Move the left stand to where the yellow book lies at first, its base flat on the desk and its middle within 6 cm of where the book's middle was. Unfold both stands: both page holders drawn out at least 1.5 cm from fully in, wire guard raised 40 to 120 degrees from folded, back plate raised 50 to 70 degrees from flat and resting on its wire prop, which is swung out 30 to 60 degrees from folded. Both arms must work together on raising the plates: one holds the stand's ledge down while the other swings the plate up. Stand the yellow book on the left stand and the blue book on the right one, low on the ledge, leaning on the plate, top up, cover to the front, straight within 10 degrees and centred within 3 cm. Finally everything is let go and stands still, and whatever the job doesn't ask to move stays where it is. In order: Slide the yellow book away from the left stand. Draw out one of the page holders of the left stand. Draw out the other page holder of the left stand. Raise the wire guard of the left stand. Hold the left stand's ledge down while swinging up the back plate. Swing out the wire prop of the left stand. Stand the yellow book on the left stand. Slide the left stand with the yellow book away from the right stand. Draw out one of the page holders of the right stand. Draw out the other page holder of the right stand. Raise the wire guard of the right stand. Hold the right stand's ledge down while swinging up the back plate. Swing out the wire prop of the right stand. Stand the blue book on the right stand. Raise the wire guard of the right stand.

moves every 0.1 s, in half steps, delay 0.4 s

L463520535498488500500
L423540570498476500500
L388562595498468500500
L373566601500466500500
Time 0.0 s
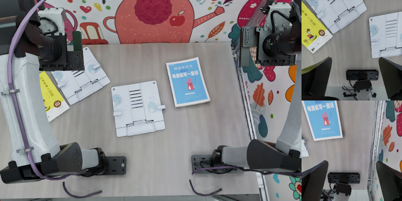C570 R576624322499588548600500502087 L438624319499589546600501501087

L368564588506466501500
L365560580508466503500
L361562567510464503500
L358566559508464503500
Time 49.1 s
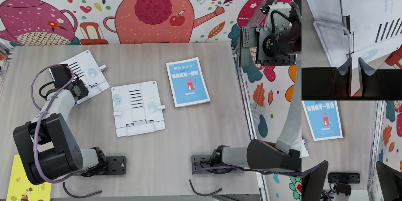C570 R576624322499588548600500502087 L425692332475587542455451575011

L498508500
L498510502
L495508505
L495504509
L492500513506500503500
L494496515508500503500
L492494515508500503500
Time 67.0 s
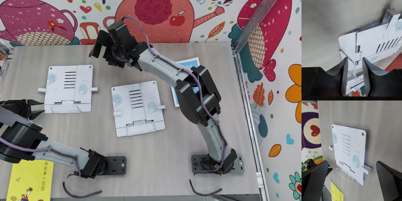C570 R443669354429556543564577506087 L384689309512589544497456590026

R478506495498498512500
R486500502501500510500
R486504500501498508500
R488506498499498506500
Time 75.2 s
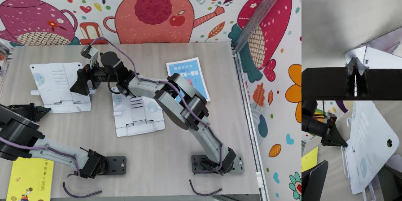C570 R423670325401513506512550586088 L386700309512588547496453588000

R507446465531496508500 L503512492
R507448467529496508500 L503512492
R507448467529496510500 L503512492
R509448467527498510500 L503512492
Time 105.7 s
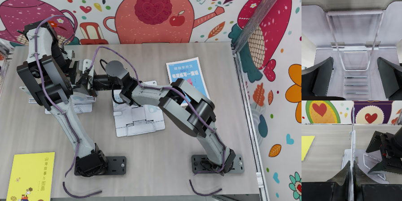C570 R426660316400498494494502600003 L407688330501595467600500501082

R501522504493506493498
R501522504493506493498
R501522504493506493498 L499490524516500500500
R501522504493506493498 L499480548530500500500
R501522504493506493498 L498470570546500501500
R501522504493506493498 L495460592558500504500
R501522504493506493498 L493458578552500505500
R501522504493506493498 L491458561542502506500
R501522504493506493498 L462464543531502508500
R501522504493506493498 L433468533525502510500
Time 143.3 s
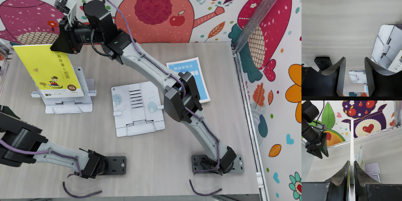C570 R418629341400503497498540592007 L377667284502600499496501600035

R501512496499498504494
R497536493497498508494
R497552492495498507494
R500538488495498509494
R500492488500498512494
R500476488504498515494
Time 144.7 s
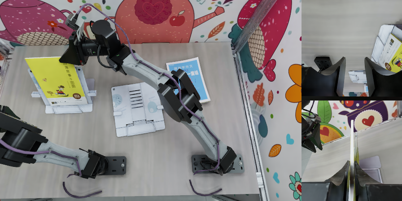C570 R418646340400500496496544590007 L377667284502600499496501600035

R500504500494500501494
R500510502494500501494
R500510502494500501494
R500512502494500499494
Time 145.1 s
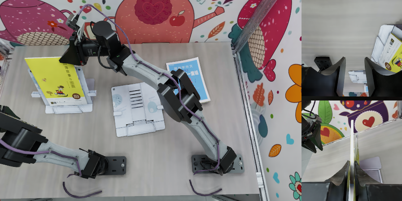C570 R418646340400499496496544590007 L377667284502600499496501600035

R500514502494500499494
R500516502494500499494
R500516502494500499494
R500516502494500499494
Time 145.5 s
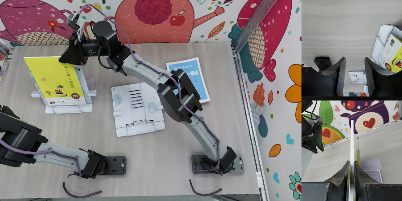C570 R418645340400498495495544590007 L377667284502600499496501600035

R500518502494500497494
R501520504
R499518504
R499518504
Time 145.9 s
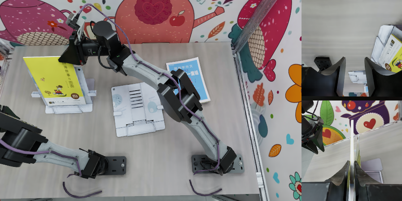C570 R418644339400497495494544590007 L377667284502600499496501600035

R498518502
R500514502
R500508502
hold
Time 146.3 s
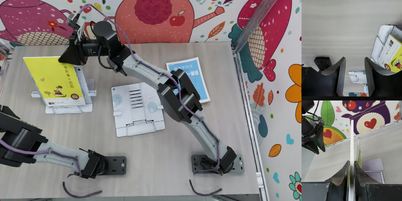C570 R418645339400497495494545589007 L377667284502600499496501600035

hold
hold
R500500500500500500522
R500500500500500500522
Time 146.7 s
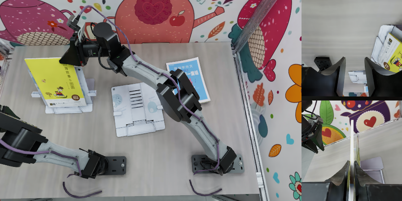C570 R418646339400498495495546589007 L377667284502600499496501600035

R500500500500500500518
hold
hold
hold
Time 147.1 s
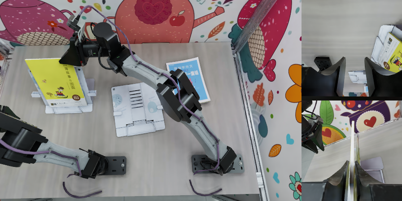C570 R418646339400498495495546589027 L377667284502600499496501600035

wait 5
R522496501
R546492502
R559486498
R566452501
R558414502510500512500
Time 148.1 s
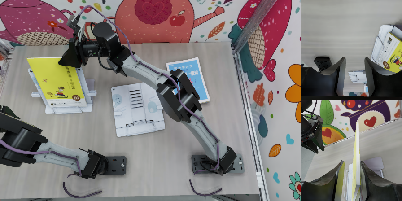C570 R418647339400498495495546589028 L377667284502600499496501600035

R541404498514500514500
R531416492512498512500
R530438490507498507500
R531452492503498505500
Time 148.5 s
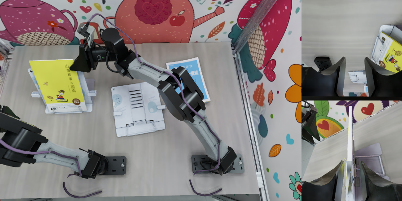C570 R426655340400503495498551586028 L377667284502600499496501600035

R533452495
R533446497505500505500
R531442494507500507500
R531440494507500507500
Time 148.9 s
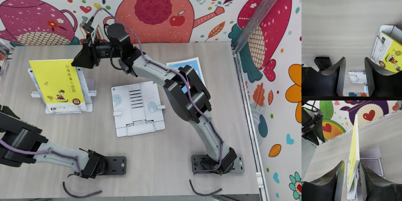C570 R429650340400501495496549587028 L377667284502600499496501600035

R525442495507500507500
R519446495505500505500
R515450496505500505500
R513452494505500505500
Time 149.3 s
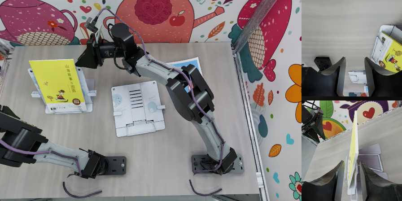C570 R432650340400501494496549587028 L377667284502600499496501600035

R513452494505502505500
R513450496505502505500
R513456496505502505500
R508470499
R504494501
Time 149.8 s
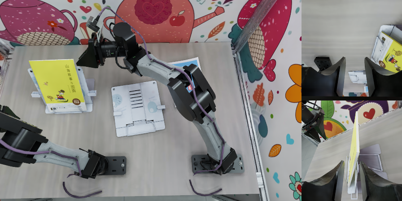C570 R433649340400500494495548587028 L377667284502600499496501600035

R500512502
R500518502
R497514504
R497512504
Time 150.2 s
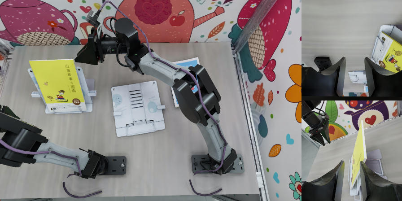C570 R434641339400497495494545589028 L377667284502600499496501600035

R497510504
R498510502
R498510502
R498508502
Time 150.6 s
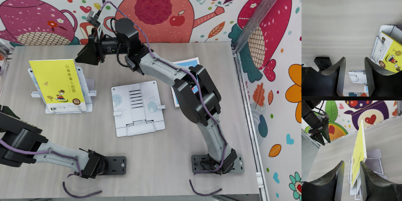C570 R434642339400498495494545589028 L377667284502600499496501600035

R498508502
R526506502491504495488 L535518539500500500483
R552502501485508490488 L569534581500500500483
R546518492469522477492 L606548606500500502490
R527508484458532470500 L615550617
R510510471455542461500 L604548595505494507500
R507534463450546455500 L586544577505488507500
R521568448449548444500 L563534557505488507500
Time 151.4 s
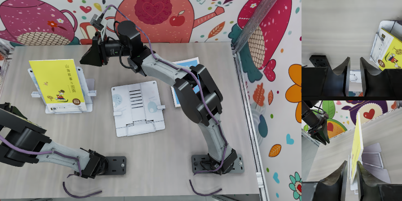C570 R440648340400504498501553585016 L387672292504600498499502600018

R538590447450552436500 L548526545505490507500
R564600444457554431500 L526514532505492505500
R581596441464554428500 L509506521505494505500
R604590434472552425500 L500502516504496503500
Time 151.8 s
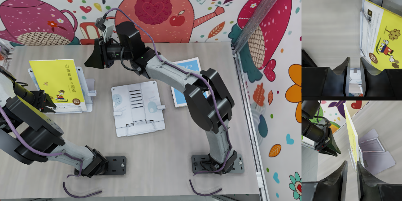C570 R441651336404524514527566570016 L405679303504600497499503600018

R619586432479550422500 L501502510
R642580427485548417500 L503500508
R656574425490544414500 L503502508
R663558430497538419500 L503500507
